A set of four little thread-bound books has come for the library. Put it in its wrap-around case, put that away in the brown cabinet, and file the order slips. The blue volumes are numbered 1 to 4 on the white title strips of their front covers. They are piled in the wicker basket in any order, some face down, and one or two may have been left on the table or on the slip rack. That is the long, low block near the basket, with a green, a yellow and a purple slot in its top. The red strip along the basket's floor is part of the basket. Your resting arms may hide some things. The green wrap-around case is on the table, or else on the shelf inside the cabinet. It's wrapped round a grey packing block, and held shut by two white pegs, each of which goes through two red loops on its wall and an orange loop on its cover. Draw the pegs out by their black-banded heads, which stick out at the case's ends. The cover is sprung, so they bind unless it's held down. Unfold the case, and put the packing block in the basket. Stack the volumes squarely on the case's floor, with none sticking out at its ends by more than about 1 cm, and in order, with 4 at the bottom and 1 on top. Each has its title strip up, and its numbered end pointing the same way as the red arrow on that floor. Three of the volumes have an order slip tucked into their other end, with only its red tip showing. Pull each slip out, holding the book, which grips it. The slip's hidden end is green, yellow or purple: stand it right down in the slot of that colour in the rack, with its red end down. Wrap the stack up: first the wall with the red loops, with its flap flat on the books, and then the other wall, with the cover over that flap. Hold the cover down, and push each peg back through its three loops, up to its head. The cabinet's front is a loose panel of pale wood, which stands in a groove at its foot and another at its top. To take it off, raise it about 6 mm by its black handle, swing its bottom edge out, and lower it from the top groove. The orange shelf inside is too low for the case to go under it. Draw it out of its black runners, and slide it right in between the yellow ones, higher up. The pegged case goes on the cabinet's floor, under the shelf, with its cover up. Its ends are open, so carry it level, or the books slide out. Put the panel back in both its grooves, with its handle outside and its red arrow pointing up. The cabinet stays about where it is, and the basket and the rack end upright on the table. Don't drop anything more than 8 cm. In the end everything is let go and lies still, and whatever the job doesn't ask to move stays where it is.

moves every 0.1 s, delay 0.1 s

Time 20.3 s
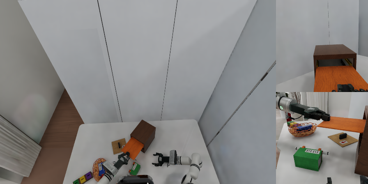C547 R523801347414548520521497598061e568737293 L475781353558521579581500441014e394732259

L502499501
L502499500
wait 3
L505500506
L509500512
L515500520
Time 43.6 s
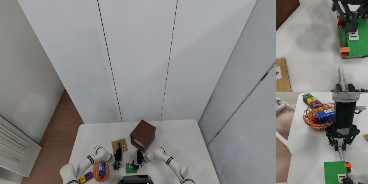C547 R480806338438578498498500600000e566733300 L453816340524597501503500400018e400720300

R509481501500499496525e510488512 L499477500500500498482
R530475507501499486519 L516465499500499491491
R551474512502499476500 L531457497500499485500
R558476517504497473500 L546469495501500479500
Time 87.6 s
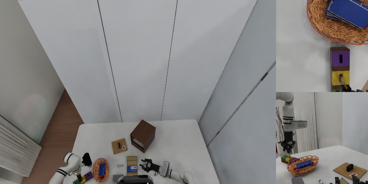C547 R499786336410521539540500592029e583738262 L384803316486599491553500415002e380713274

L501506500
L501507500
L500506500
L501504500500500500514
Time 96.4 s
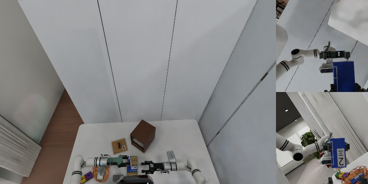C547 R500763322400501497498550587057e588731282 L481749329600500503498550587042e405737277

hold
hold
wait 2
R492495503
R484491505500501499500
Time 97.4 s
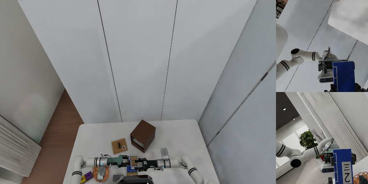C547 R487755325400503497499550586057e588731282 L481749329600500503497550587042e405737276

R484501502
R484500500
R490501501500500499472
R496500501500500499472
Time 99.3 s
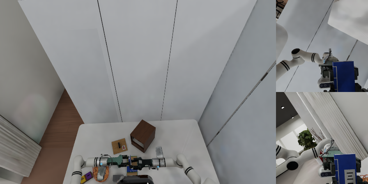C547 R481755326400504498500550587041e586732283 L481749329600500503497550587055e405737277

hold
hold
hold
hold
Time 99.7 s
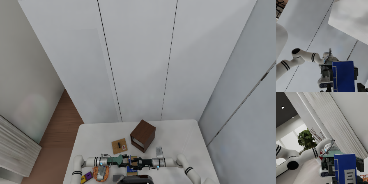C547 R481755326400504498500550587041e586732283 L481749329600500502498550587057e404736277

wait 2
L494500500
L489501500
L486500500
L486499500
R508510501503499492490 L485504500507500506500
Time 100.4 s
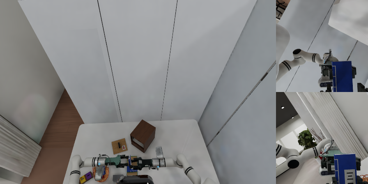C547 R481755326400504498500550587041e588731284 L476749329600500502498550587057e402735278

R516520503505498485490 L484510499514501512500
R529535508510498475490 L476518499524504520500
R537545510513497467490 L469524498531506525500
R542548512514495464490 L465525499532509527500
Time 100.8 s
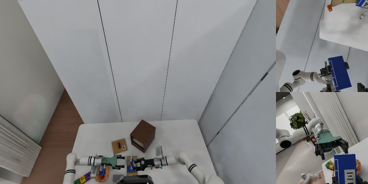C547 R490768326407536496511540591041e594722288 L468755328597524500495517598057e396731277

R543547514515494464490 L464527497531511528500
R543546514514492464490 L464526498530515528500e487489497
R542544515513490465490e494465536 L464526498528517528500e490490499
R541542517512489465490e481474539 L466525498526521528500
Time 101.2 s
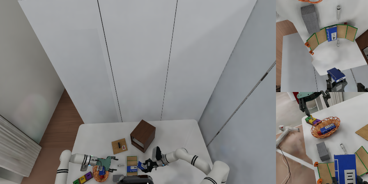C547 R507788329437578496517518597041e596707301 L453766327580560500519475595057e389725276

R539542514511487465490 L466524497525523527500
R537541513509485466490 L465523498522526527500
R534540513507485466490 L464523498519528528500
R524538509504488474490 L464523499517530528500
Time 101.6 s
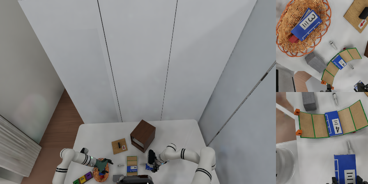C547 R526807333484599498506502600042e584702314 L440776325551586499563463568057e386720278

R513534505502490482490 L465523498514532527500
R504525501501495491490 L465522498510533527500
R497517498500498498490e491520495 L465521499508534527500
R496508499500499501515e500515493 L473516501505527521500
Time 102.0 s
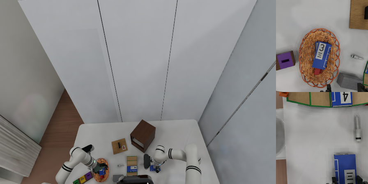C547 R529817336500600500497500600042e572707319 L425786324513599498597487523057e385717283

R501504496499500500515 L480511502503519515500e505501509
R499501498500500500512 L490505502502510508500e504503504
R498500500 L499501500501503502500
hold
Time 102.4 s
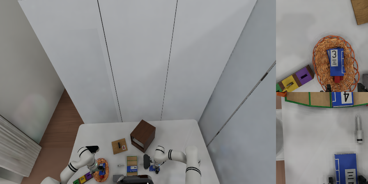C547 R529818335500600500498500600055e572709318 L420789324500600500600500506057e386716286

hold
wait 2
R499499500 L500505505
R500497500 L500509510
R500496500 L500511513
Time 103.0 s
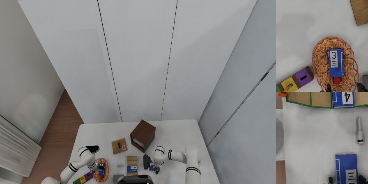C547 R529818334500600500497500600055e573709318 L420790326500600500600500506057e387716286

R501495501 L501510513
R501495502 L501512512
R501495502 L501514511
R501495501 L501515511
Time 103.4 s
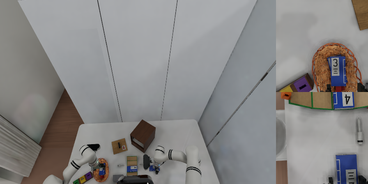C547 R529816334500600500497500600055e573708318 L420795330500600500600500506057e389718288

R501495501 L501515511
R503485502 L501515508
R504475502 L502516504
R515456503 L502517501
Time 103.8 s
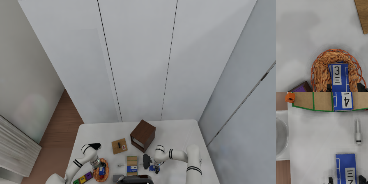C547 R529811334499600500497500600055e576704319 L420801334500600500600500506057e391720289

R525442503 L501517500
R527448505e527472494 L500517499
R522461505e520481492 L500517499
R514482500 L501518499
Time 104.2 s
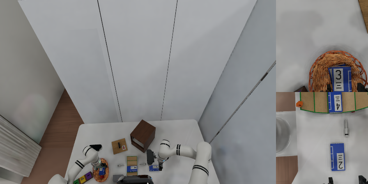C547 R536791334499600500497500600055e583694318 L420808334500600500600500506057e393722289

R507494501 L501518499
R502499500 L501510499500500500472
L500503499500500500472
L500501500500500500481
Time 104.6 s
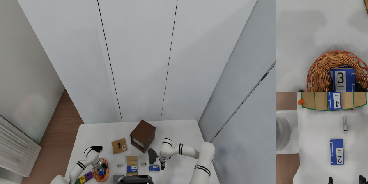C547 R537790334500600500497500600055e585693317 L420812334500600500600500506042e394724288

L500501500500500500488
L500501500500500500488
L500501500500500500488
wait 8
R494497498499502507477 L500495500
R489494496498504514477 L500489500
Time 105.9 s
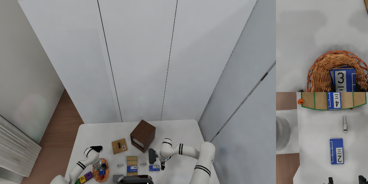C547 R536789334496600500498500600048e589693314 L420812334500600500600500506042e394723288

R484489492497509523484 L500485500
R480486489496512530500 L500485501
R480485488494513533500 L500480501
R481486487492513533500 L500475501
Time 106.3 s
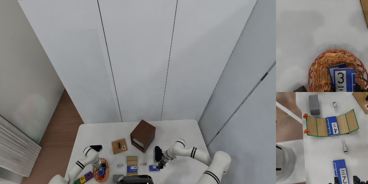C547 R527783331457590498507506600032e600697300 L420806333500600500600500506042e392721288

R479485487491513533500e516537450 L513467501502507490490
R476485486489512534500e503545455 L527462499503514480490
R473485482487509535500 L533464496505516475490
R472483483486508535500 L536468494506518472490
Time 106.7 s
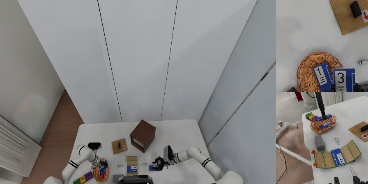C547 R519776327421561497514523596032e604711284 L430792333524597503596477487042e387718285

R470480485486506535500 L538470494507517471490
R470480486486505535500 L538470495508515471490
R468480487488503533500 L540469495510515471490
R467480488489502531500 L542469494512514471490
